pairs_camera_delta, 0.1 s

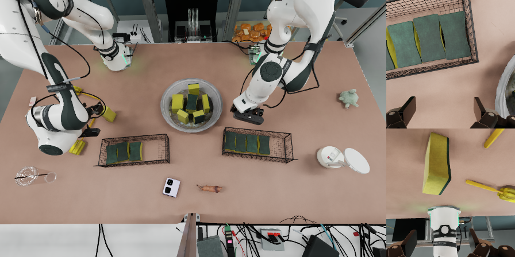R -530 -131 851, -8 -59 81, -100 8 -4, 77. L 259 -62 843, 2 34 94, -95 -28 13, 83. Camera 931, -1 -34 -94

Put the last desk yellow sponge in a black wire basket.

R: position x=-13 y=+5 z=+8 rotation rx=+3.3 ry=+11.7 rz=+26.1 grip=+1 | L: position x=-61 y=-69 z=-13 rotation rx=+0.6 ry=+1.1 rz=+3.8 grip=-1
